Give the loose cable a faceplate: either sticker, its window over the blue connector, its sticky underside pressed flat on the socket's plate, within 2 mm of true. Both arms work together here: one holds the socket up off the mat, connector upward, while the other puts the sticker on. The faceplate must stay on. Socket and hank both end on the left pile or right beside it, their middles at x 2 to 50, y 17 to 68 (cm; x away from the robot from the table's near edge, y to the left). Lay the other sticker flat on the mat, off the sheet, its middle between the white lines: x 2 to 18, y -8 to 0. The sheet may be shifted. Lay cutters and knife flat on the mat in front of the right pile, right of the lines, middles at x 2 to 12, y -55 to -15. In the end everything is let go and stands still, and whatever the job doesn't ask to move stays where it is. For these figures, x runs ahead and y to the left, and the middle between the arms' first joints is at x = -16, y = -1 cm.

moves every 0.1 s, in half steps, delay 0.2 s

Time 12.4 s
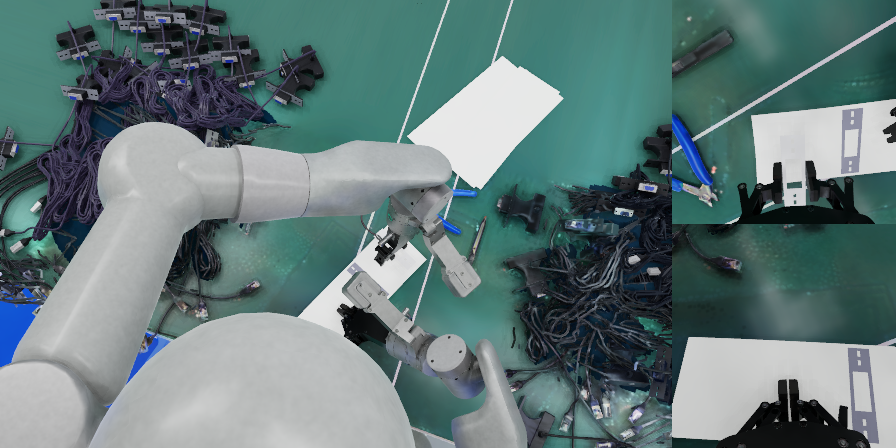C569 R502756309440565548562500578007e560704200 L524750336500600499425500434022e453653322

R540460482499498494500 L501486502
R542472477496498491510 L501486502
R551480462490498487509 L499484503e500476504
R555480465492498486506 L499484503e500474504
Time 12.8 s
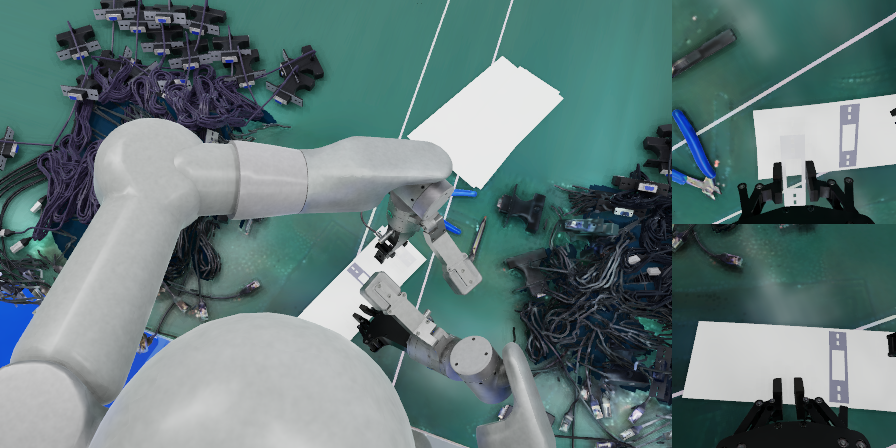C569 R511749304444570544561500579016e567700197 L524747336500600499425499434022e453651323

R556484463491498484510 L494484507504504500490
R559486459490496482509 L494484501502506499490
R557486460490496482506 L493484503502506499490
R557486460490498482510 L492482501501508502490
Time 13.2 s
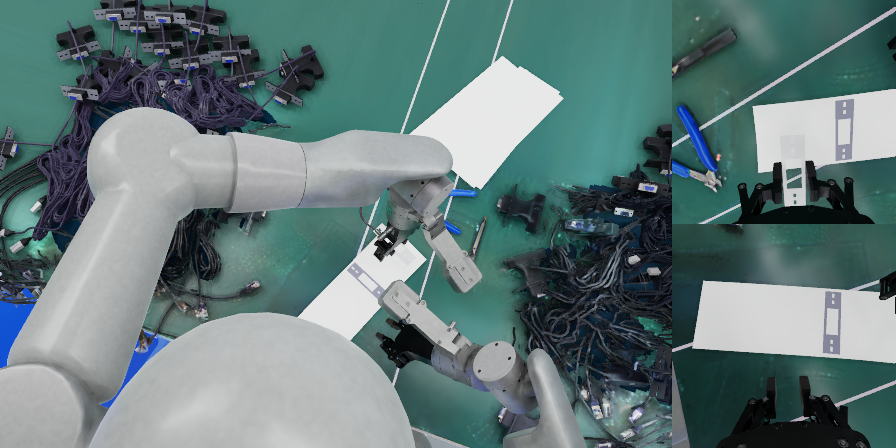C569 R521747297450578538560500580026e574695194 L523745336500600499424500435022e452648324

R559486459490496482509 L488482499501510502490
R559488459490496482506 L487484501502510499490
R559488459490498482510 L485484500500512500490e489468505
R558486457488496483509 L485482500500514500490e491464504
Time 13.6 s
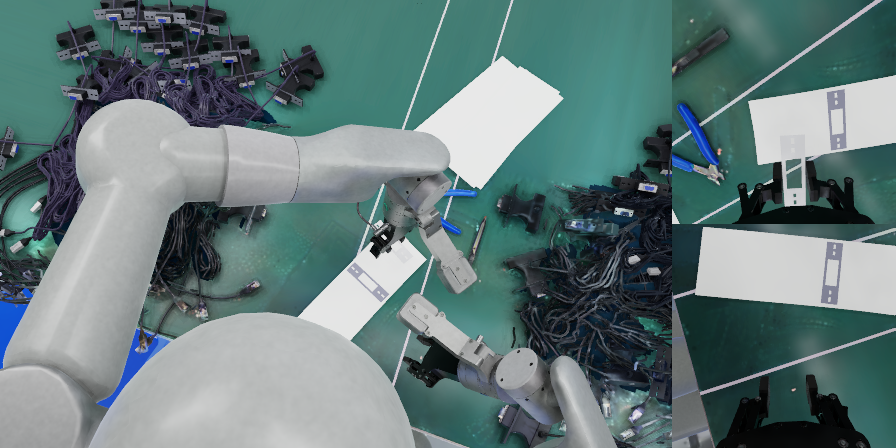C569 R533745288460586530558499581035e582688192 L521741336500600500420500439022e450645325

R556488458488496483506 L485480505503514501490
R557486460490496482509 L483484501502512499490
R557486455490496482509 L482484499502514499490
R556488458488496483506e543432494 L482484499500514500490
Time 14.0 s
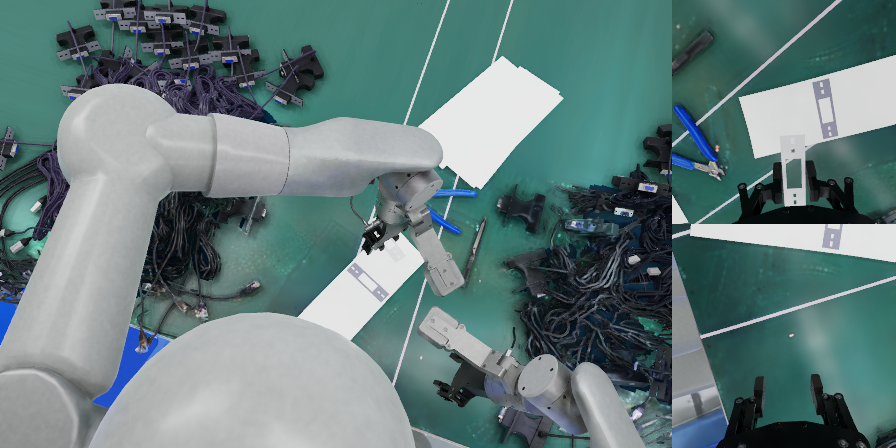C569 R544743279470593522557499582046e590678190 L518738336500600500415500447022e447640326

R555492456489496485508e541428495 L484482498501514502490e492468501
R562494458491496484507 L482484499501514502490e494464501
R556496458492498486505 L486484502502512499490
R548502464493498490500 L487488501502510499490
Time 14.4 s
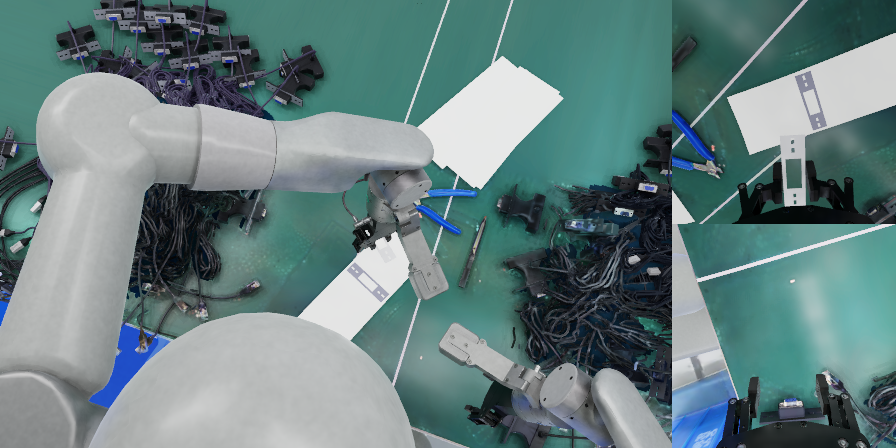C569 R558742270481597514555499583057e596665187 L515734335500600499410500457022e444635326

R537508469496498495500 L489490500500508500490
R530510474 L493492499500506500490
R524508474497498497500e504468489 L493494499500506500490e501478497
R517506479e507472495 L493496499e505476498
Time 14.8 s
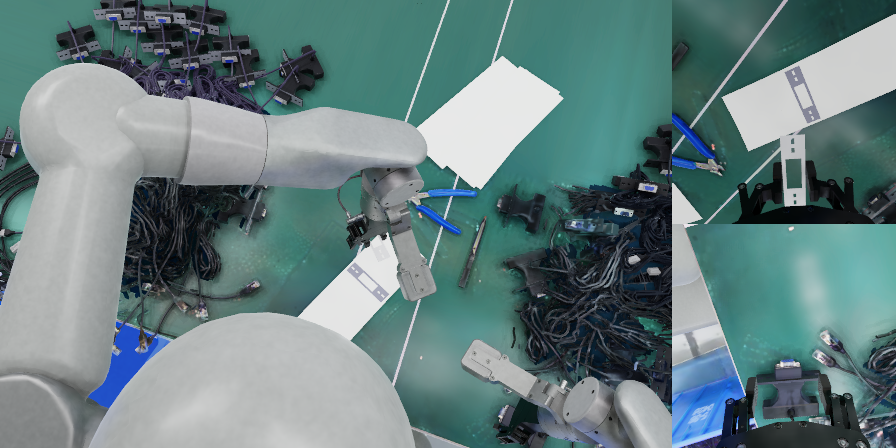C569 R566743265485598512554498584057e598657184 L513732335500600499408500461022e443631326

R512502488 L497496503
R509502492 L497498499503504501490
R508502494 L499498498
R508504492 L499496498500504500490
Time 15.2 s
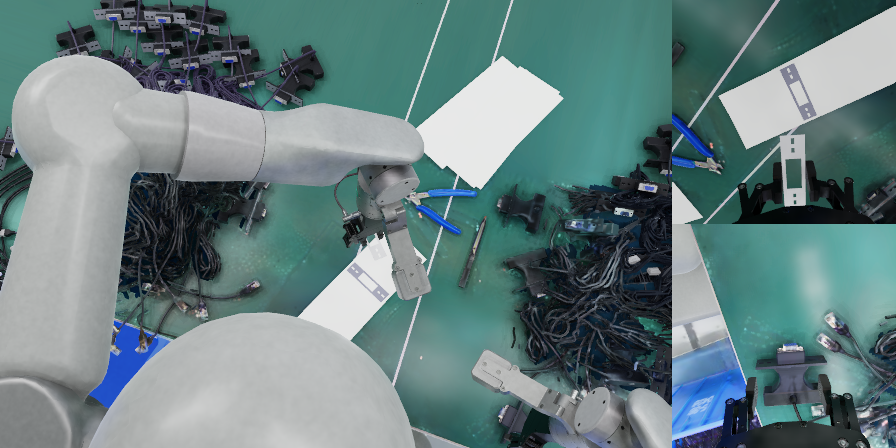C569 R569744262486598511554499584057e598654182 L512732335500600500407500463022e443629326

R508504492 L497496499
R508504492 L496498500500504500490
R508504494 L496498500e505482496
R503500497 L496498500e507480497
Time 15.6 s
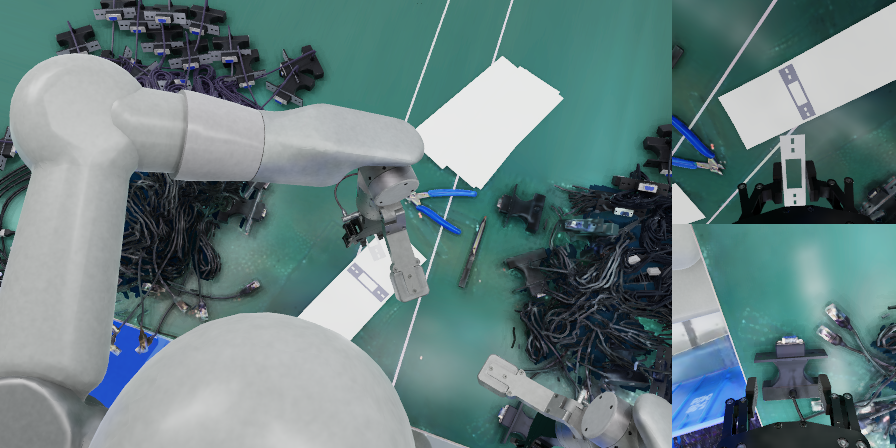C569 R571745261486598511554499584057e597654181 L512731335500600500406500465022e443628326

hold
hold
R497498503
R497498503
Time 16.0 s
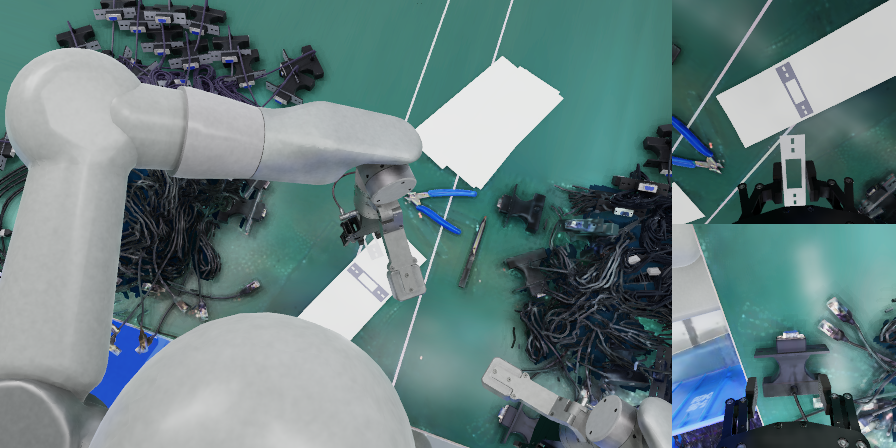C569 R571745260486598510554499584057e597654180 L511731335500600500406500465022e443626325

hold
hold
hold
hold
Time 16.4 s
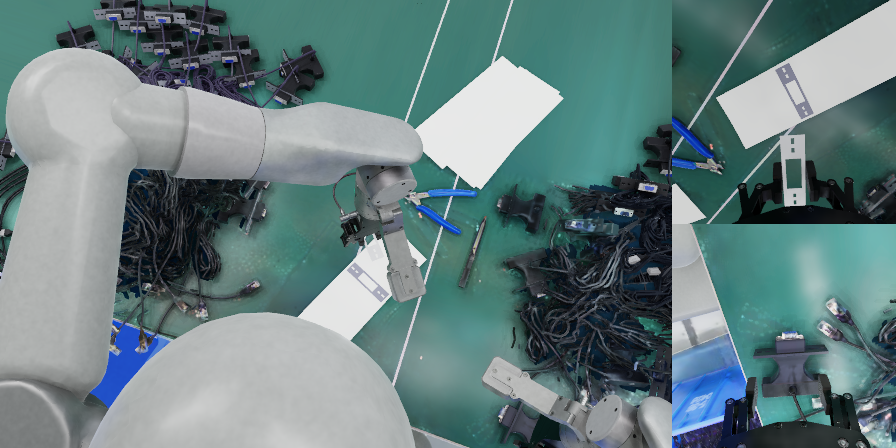C569 R571746260486599509554500584057e598655183 L511731335500600500406500466022e443626325

hold
R503516501494500492500
R506530504488498481500
R515532513489496479500
R516524526497496484500
R506514524501500493500
R503514512
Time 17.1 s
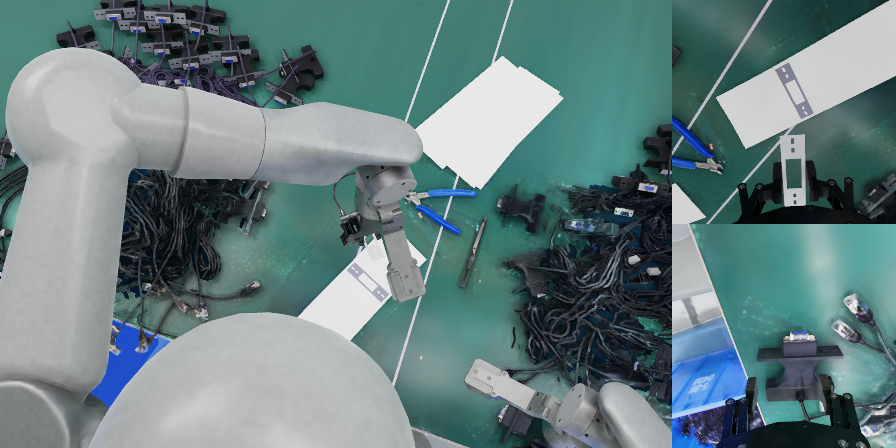C569 R572752260497600502552500586057e600658188 L511731335500600500406500466022e443626325

R504518505498502496500
R503518501
R502514504
R503512501
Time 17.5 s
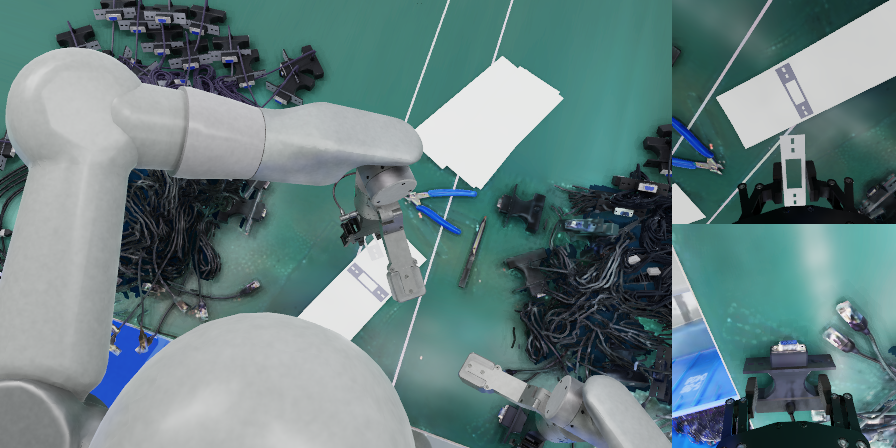C569 R572755261499600501552499585057e599662190 L511731335500600500406500466022e443626325

R502512499
R503512501e504502509
R502512499e505500511
R507506501498500496460
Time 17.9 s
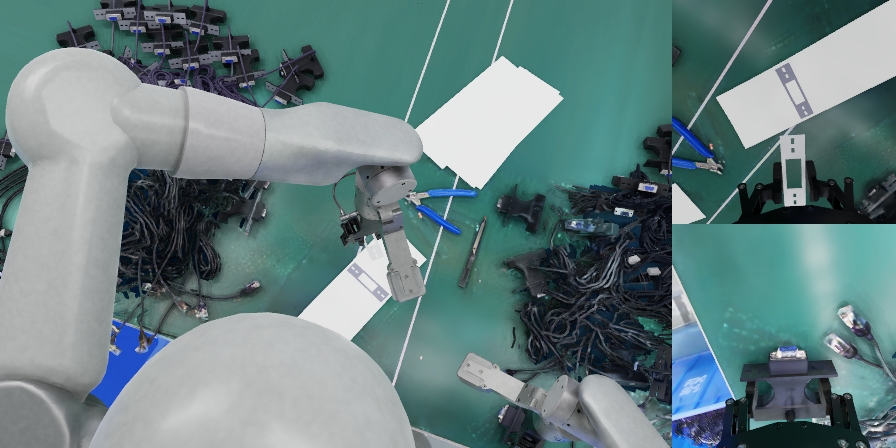C569 R572758261499600501552500585057e599664191 L511731335500600500406500466022e443626325

R504504500499500498460
R503502503500500500460
R503502501500500500460
R503502501500500500460
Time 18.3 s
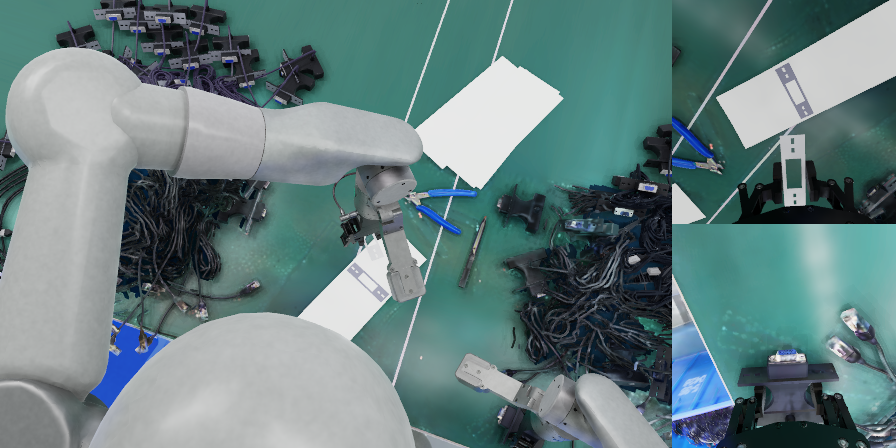C569 R572758261499600501552500586042e599664192 L511731335500600500406500466022e443626325

R502502499500500500460
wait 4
R501488502 L506496493500506500490
R499476503 L509492485501514497490
R493466514506500508490 L515486478501520497490
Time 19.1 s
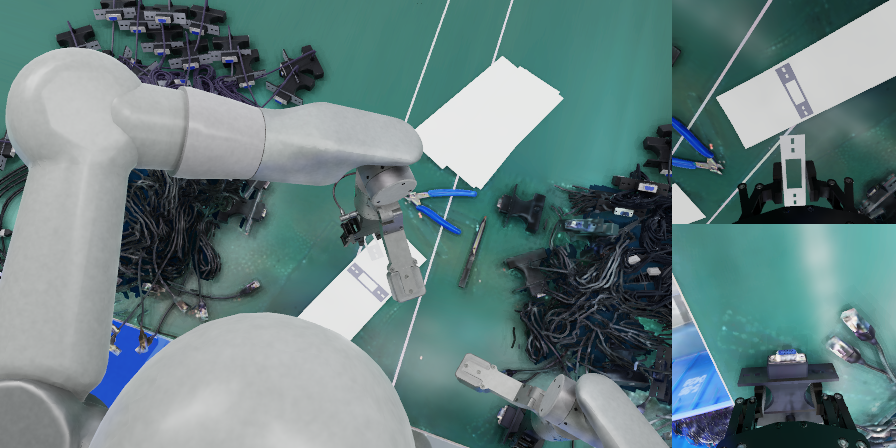C569 R572758261499600500552500586042e600663191 L512731334500600500406500467022e444626325

R488462523512500517490 L517482475501522497490
R481472526515498524490 L520480471500526496490
R473484529515498529490 L521478469498528496490
R474490531515500530490 L524478470500528496490
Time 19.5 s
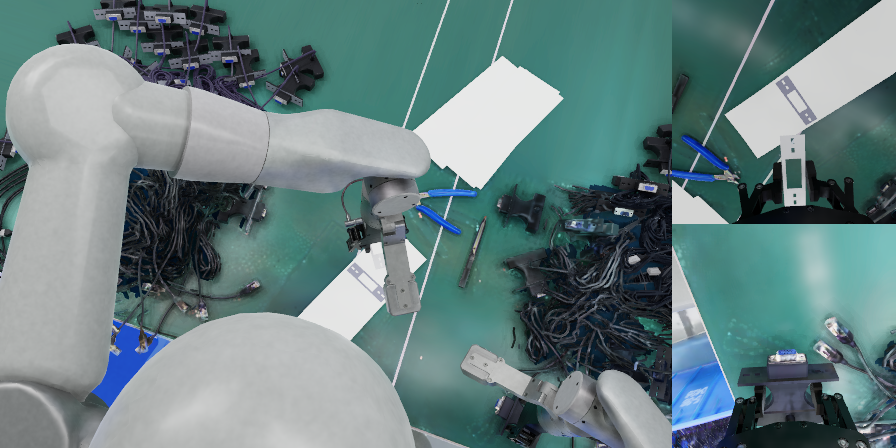C569 R568751266486599509551500586042e600659190 L515728329502600500401502483022e445623325

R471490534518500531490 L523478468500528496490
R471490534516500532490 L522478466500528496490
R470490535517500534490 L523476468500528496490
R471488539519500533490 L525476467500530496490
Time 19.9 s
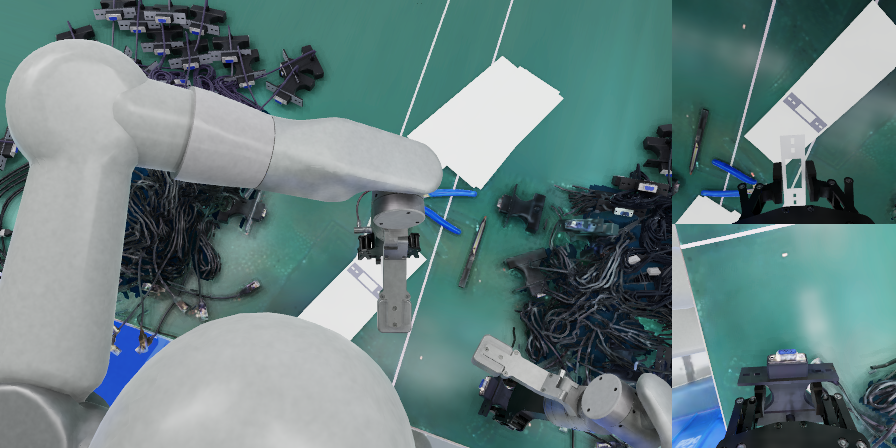C569 R560748275460589522549501587042e598661187 L520723321505600498400505507022e447620324

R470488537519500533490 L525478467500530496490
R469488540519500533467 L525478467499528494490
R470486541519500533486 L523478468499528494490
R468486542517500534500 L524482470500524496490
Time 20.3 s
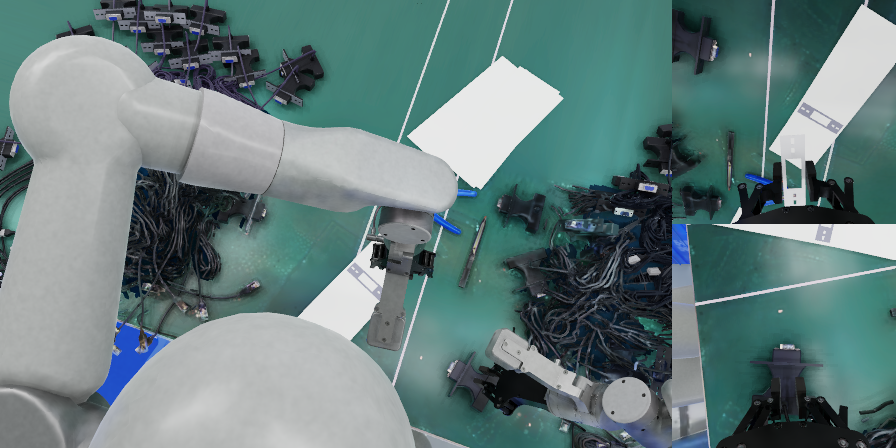C569 R553745282442575531548501588000e595667186 L524719315507600497404508526022e449619323

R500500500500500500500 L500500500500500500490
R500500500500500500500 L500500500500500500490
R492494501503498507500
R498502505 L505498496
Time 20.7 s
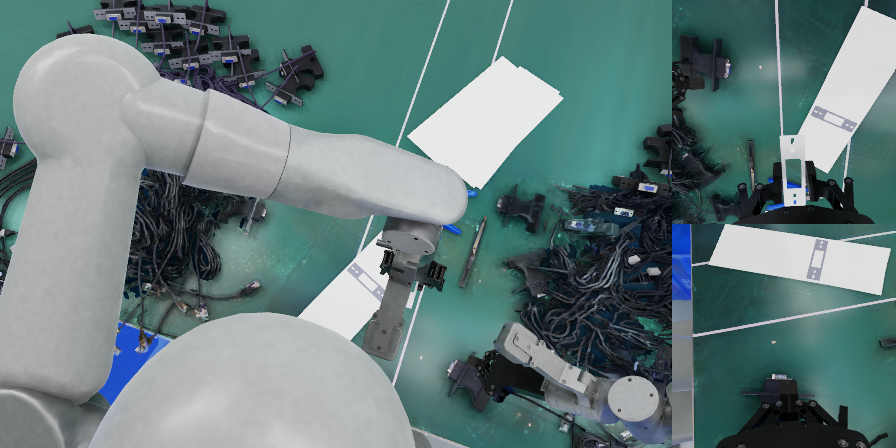C569 R550743285433566535547501588000e593672187 L525718312508600496406509534022e450618322

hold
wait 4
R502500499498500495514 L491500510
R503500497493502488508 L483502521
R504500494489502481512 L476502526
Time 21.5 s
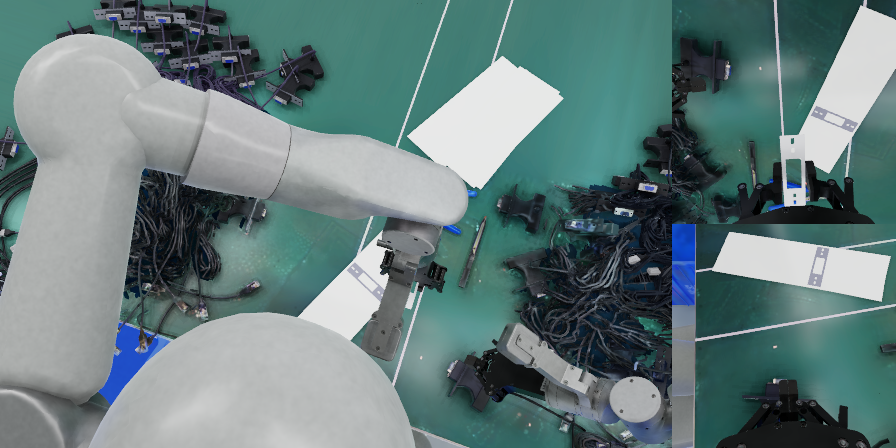C569 R550744285435567534548502588005e593672187 L525718313509600496407510535022e448618323

R505500491487502475507 L474502526
R503498492486502473516 L476502526
R502498495488502477513 L479502522
R501496497492500482508 L485502515
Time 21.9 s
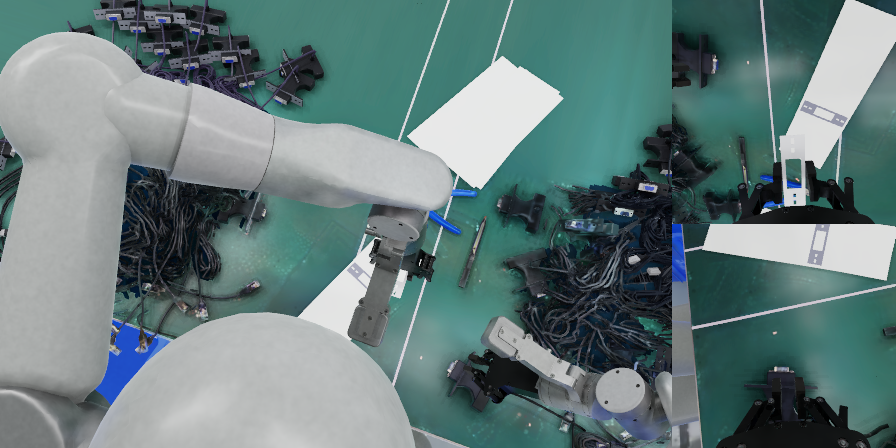C569 R551744283447579529551502586017e595670188 L521718318509600496407510535022e445618323

R503496497491502480513 L488502512
R505498496490502476512 L490502511
R502496499493500484508 L491502510
R502494499490502482513 L491502510
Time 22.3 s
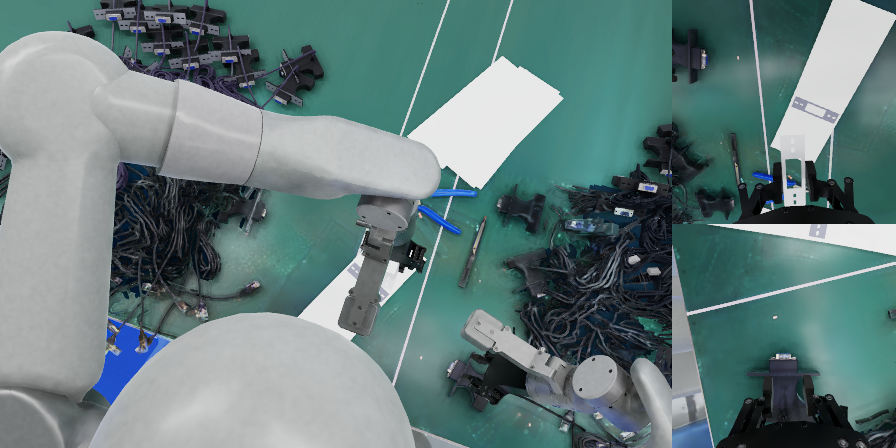C569 R552745282461589522553501585034e597669192 L519718320509600496407509535022e443618324

R507498495486504473512 L491500510
R500494500489502474517 L491500510
R501492502490502476511 L493500510
R500492504493502484510 L494502507
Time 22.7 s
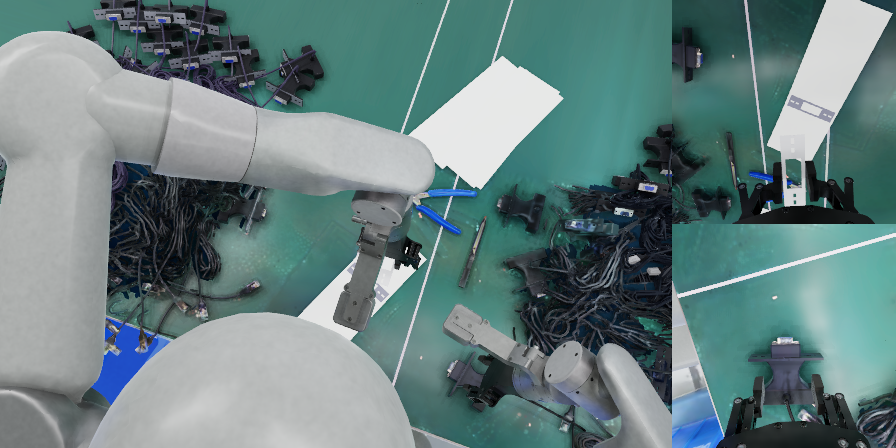C569 R554746279479597513555501583051e598671198 L517718321509600496407509535022e442618324

R499492507497500488506 L496502506
R500496504499500494500 L495500504
R497496503 L497500503
Re506492504 L497500503
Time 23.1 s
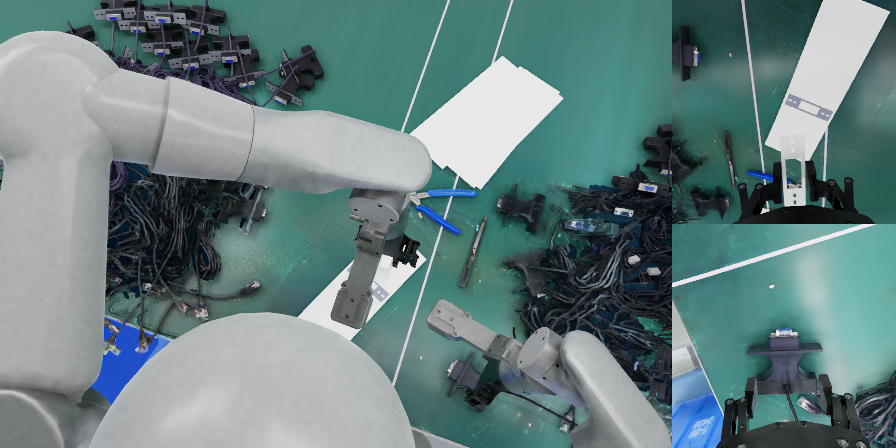C569 R554745280486598510556499583059e599672203 L517718322509600496407510535022e441618324

Re506492504
R504498500
hold
hold
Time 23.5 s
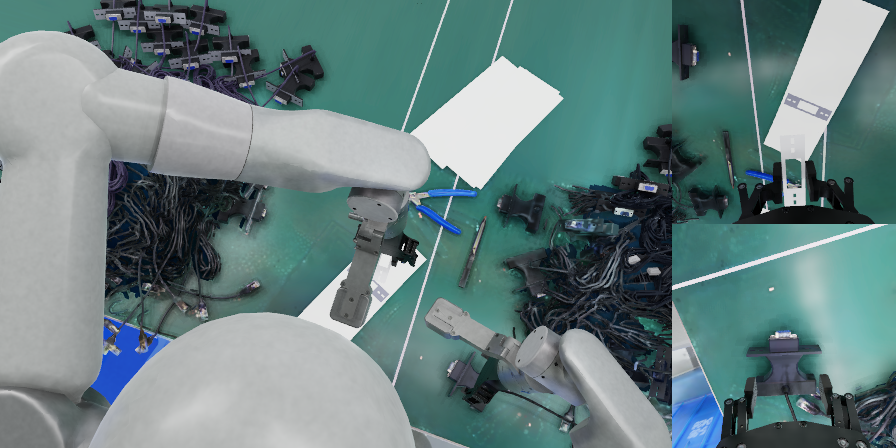C569 R554745280486598511556499583059e599671203 L517718322509600496407509534022e441618324

hold
hold
hold
hold
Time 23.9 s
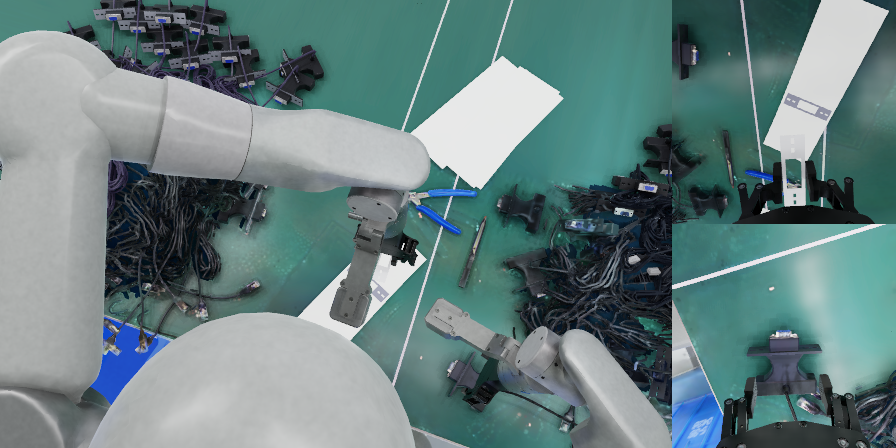C569 R554745280486598511556499583059e599671204 L517718322509600496407509534022e441617324

hold
R500516500493500490500
R499532498488500481500
R494534507489500485500
R496530511493500488500
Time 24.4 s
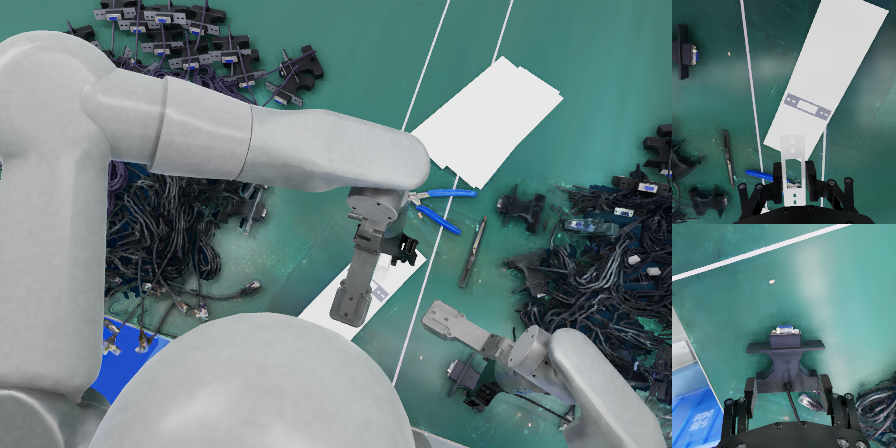C569 R554749279493600505556500583059e599674207 L517718322509600496407509534022e441617324

R493522505495500493500
R485522496
R499522498
R499520498497502499500
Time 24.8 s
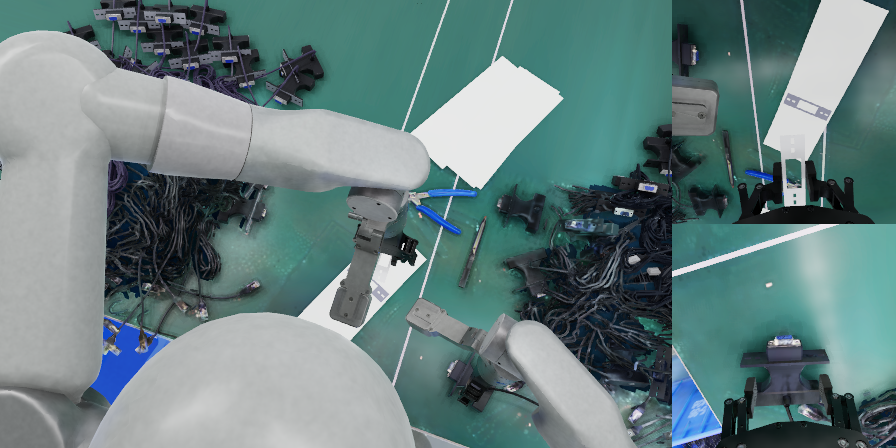C569 R554753280499600502556499583059e596679212 L517718322509600496407509534022e441617324

R497516499
R497512499
R500514500
R499516498
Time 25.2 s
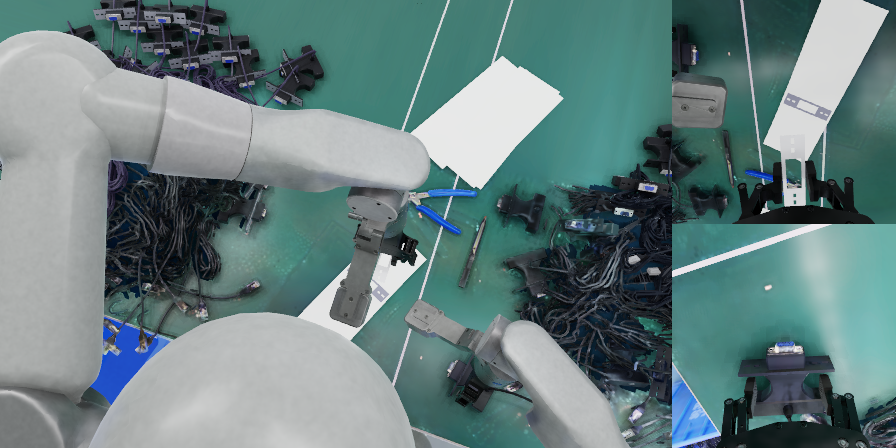C569 R554757280500600501557499582059e594681212 L517718322509600496407509534022e441617324

R497512499e504496509
R498508501500500500460e507492510
R508504503500500496460
R503502501499500498460
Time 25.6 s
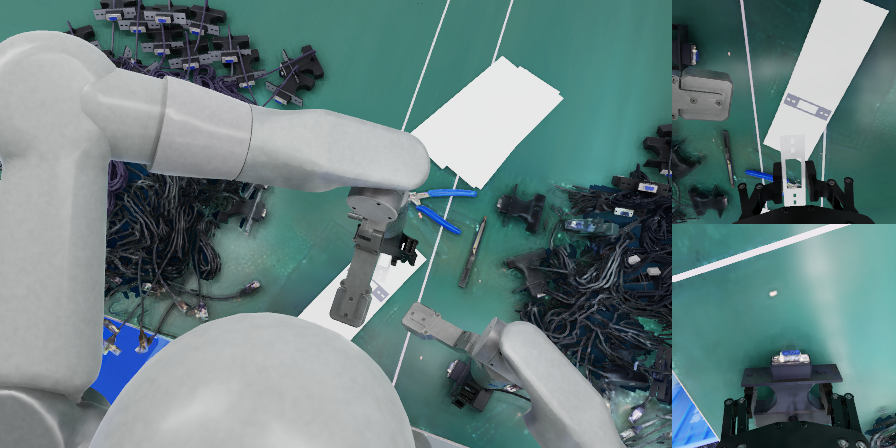C569 R554758280500600501556499583045e594681212 L517718322509600496407509534022e441617324

R497502499498500501460
R498502501498500501460
R498502501500500500460
hold
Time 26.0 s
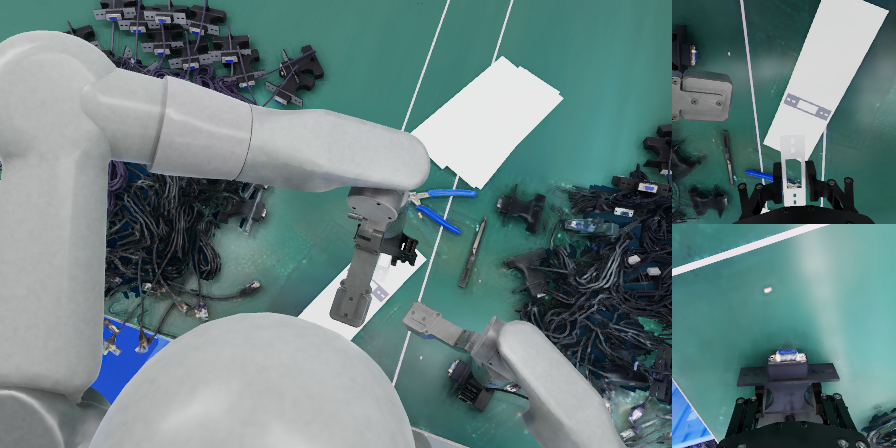C569 R554758280500600500556499583041e594681213 L517718322509600496407509534022e441617324

hold
hold
hold
R498490501501500502490 L492498501500504500490
R498478501 L483496501499506498490
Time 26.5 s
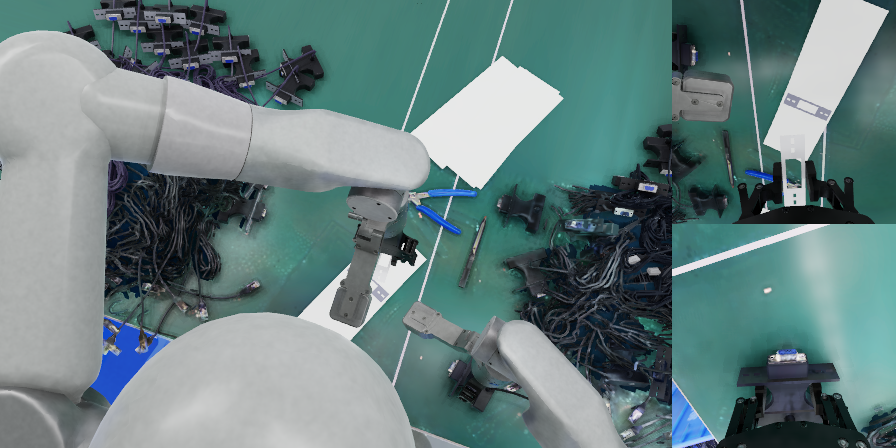C569 R554759280501600501556499583041e594681212 L517718322509600496407509534022e440617324

R498468505506500508490 L480494500499508498490
R491466510509498516490 L481494497500508500490
R491474510511498521490e510480467 L487494495502508499490
R489482514516498526490e508480459 L492494491501508497490
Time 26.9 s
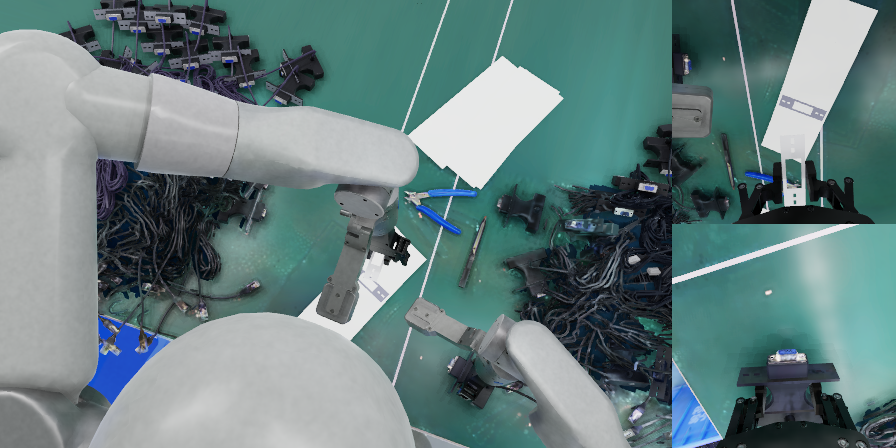C569 R552753281494600504556500583041e595680209 L513717322509599495409510539022e437617324

R496486517518498525490 L504494485499506498490
R490490513515498529490 L514496481
R490494511515498530490 L526496475500504500490
R492494512515498530490 L530496474
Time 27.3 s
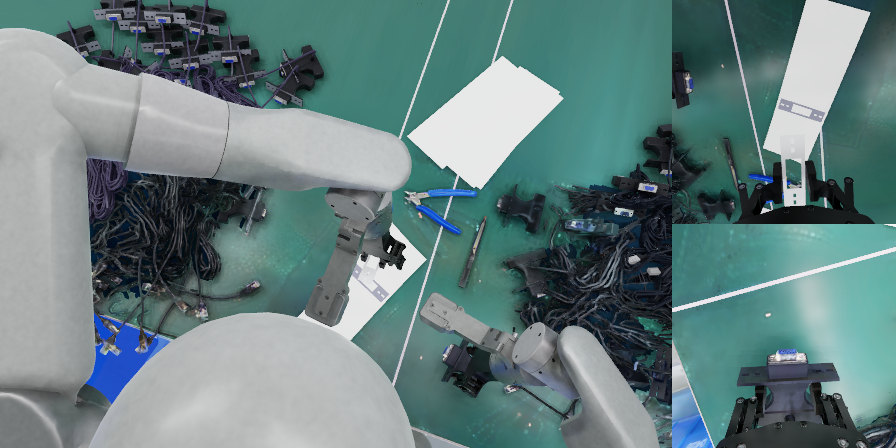C569 R548748286470594518553501585041e594678200 L514716319510599495410511543022e438616324

R491494510515498529490 L536496473
R490494513516500528490 L539498474
R489494514515500530490 L540500472
R489494514515498530490e489506485 L538500472
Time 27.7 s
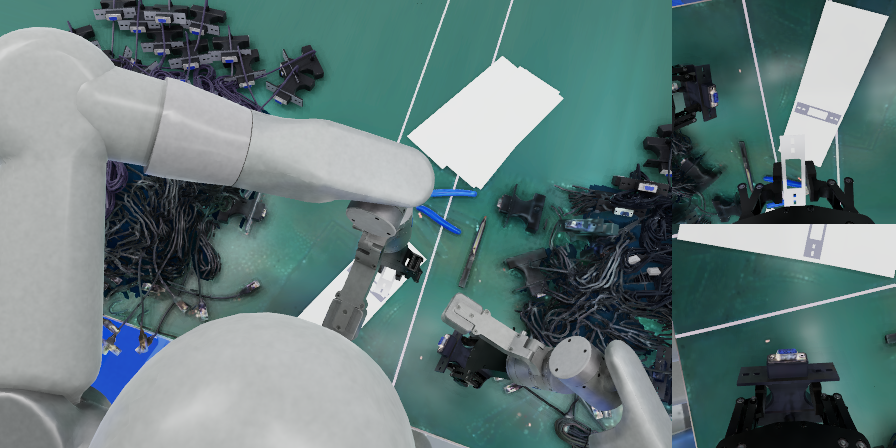C569 R545746290449581529551501586041e592678194 L521716314510599495411511544022e444616323

R489492516515498530490e488510492 L534502474
R491492515517498530490 L533504475e528520499
R488490518517498530490 L529508476e524524500
R488490516515498530490 L527512477
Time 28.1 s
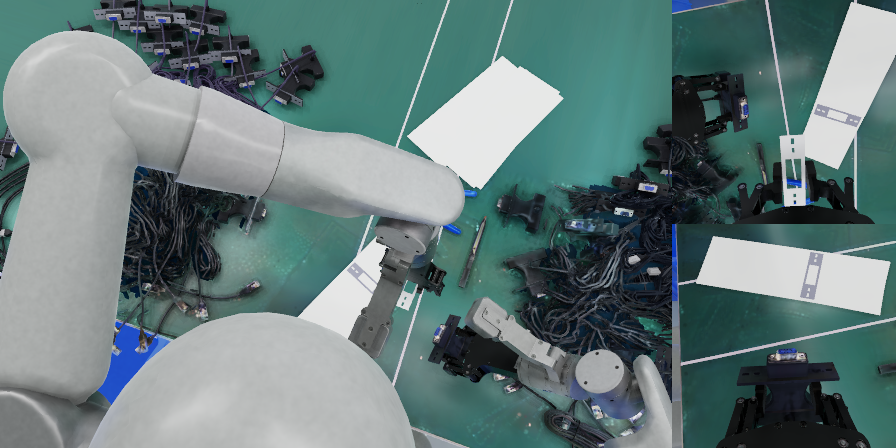C569 R542743293434565536549502587041e589681192 L527716310510599495411511544022e450617322

R488488518517498530490 L522512480
R489490520517498530490 L520512480
R487490521517498530490 L519512483
R488492518516498526490e492518527 L515512485
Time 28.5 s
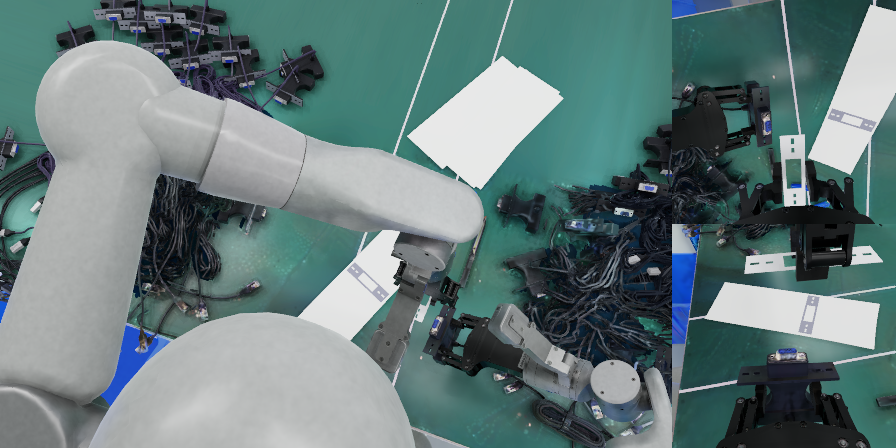C569 R539740297419541542547501588041e585686194 L532718306510599495411511544022e454620322

R490494513510498518490e503506523 L512508488
R497498508507498512490 L509506492e505518502
R495494509508498514490 L508506494e503520503
R491496508508498514490 L507506490
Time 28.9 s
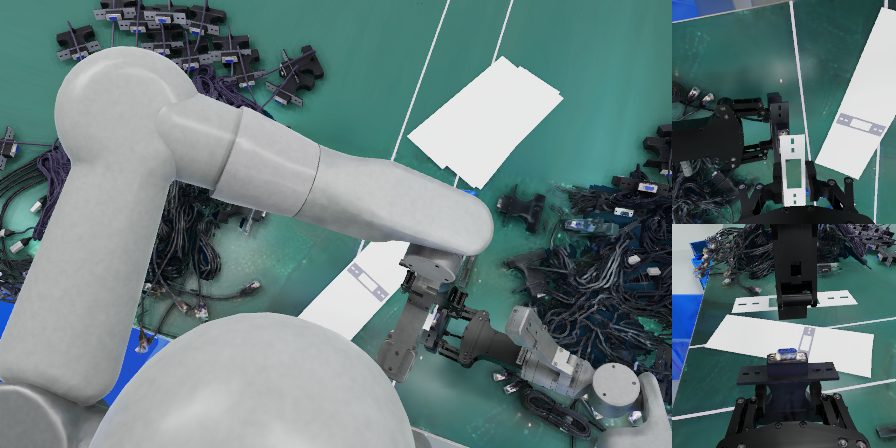C569 R537738300414526545546501589041e583690198 L534720304510599495411511544022e457622321

R492496508507498512490e508500523 L507504495
R492498506507498510490e514494522 L506504493
R497500503505496507490 L508504492
R499500503504498505490 L507504495
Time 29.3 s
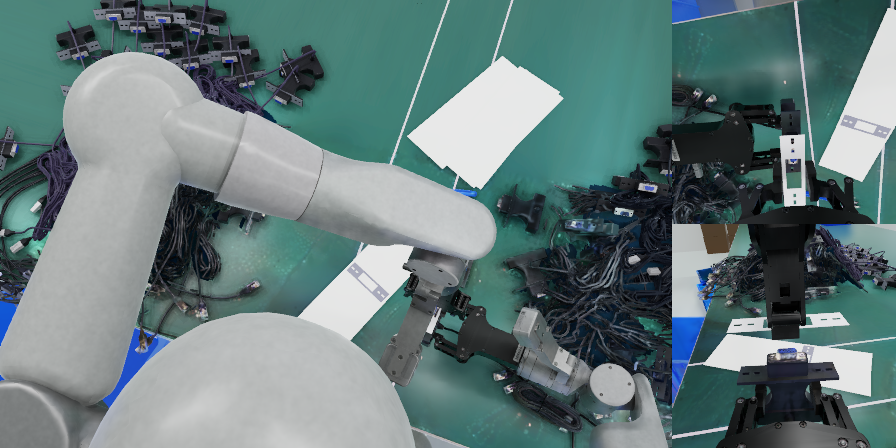C569 R536737302412516545546501589041e583691201 L535721303510599495411511544022e457624322

L503502497
hold
hold
hold
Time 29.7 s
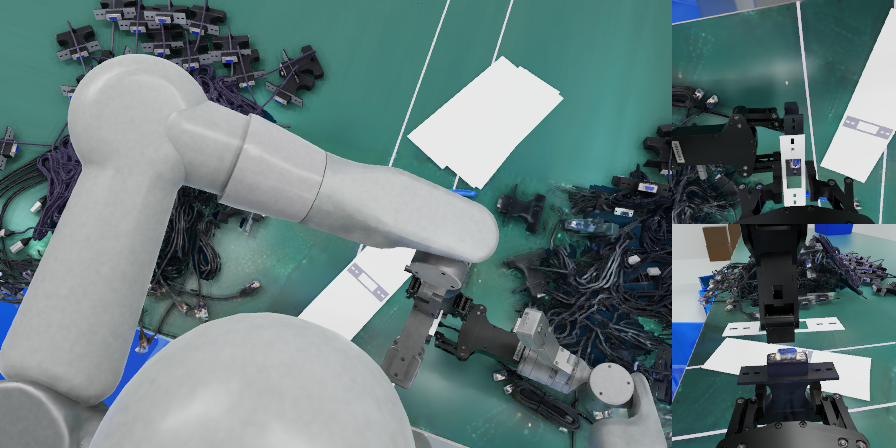C569 R536737302412514545545500589041e583691202 L535721303510599495411511544022e458624321

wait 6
L499504503
L497510503
L495512504501500502490
L493514505
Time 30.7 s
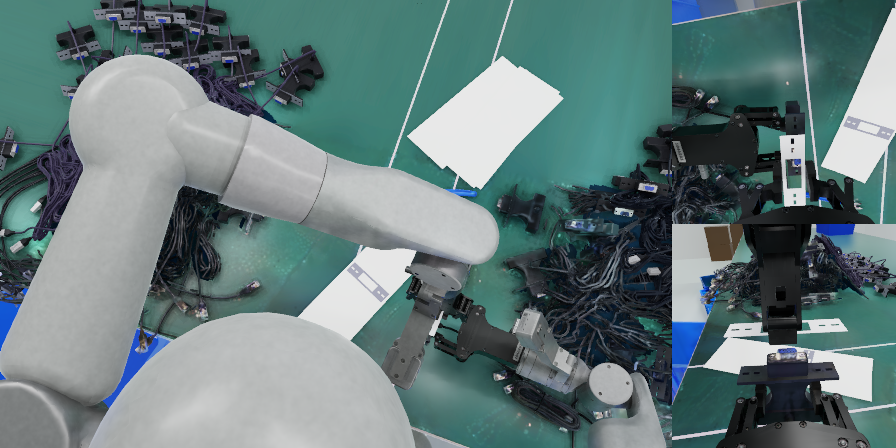C569 R535737302412514545545500589041e583691202 L535722303510599495411511544022e458625321

L498514505
L499516503
L501516502e502522504
L501512502e499522503
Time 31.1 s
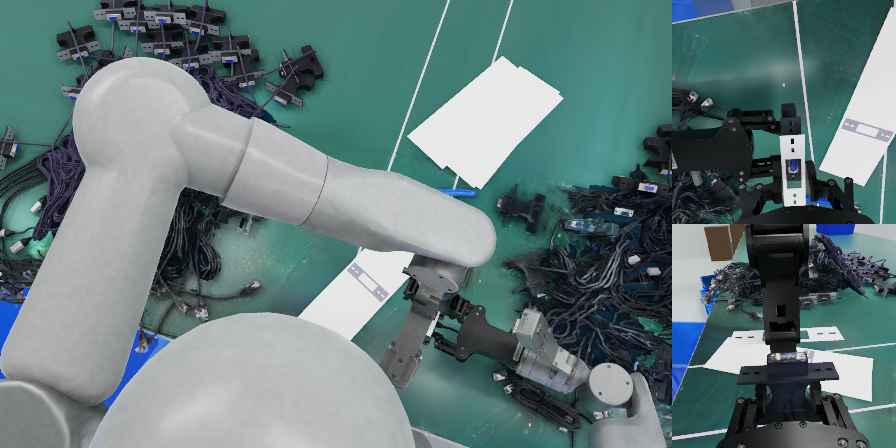C569 R535737302412514545545500589041e583691202 L534725303509599495411510544022e458627322

L501508502
L502508505
L502508504
L501506502
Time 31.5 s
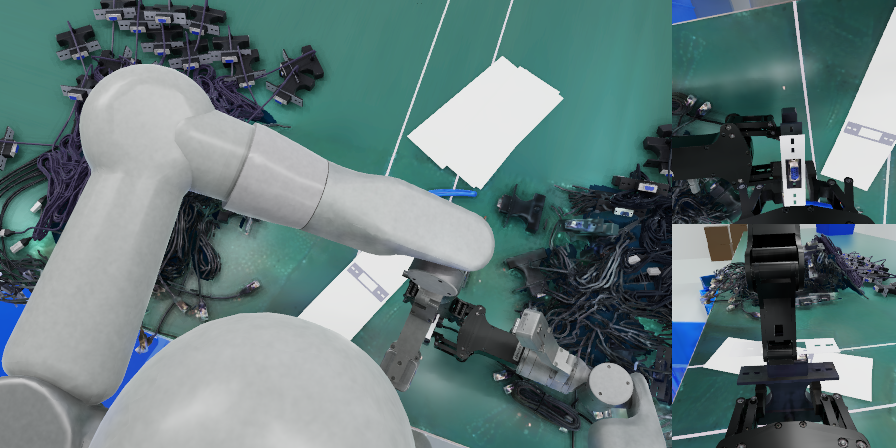C569 R535737302412514545545500589041e583691202 L535727303509599495411510544022e459629322

L499504503
L500502504
hold
hold
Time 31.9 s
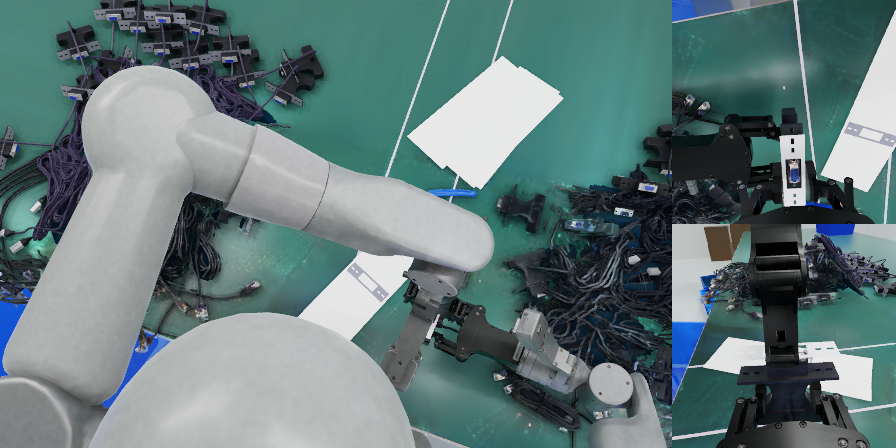C569 R535737302412514545545500589041e583691202 L535728303509599495411510544022e459630322

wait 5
L500502500
L500504500
L502506499
L502506499
L501504497
L501504497
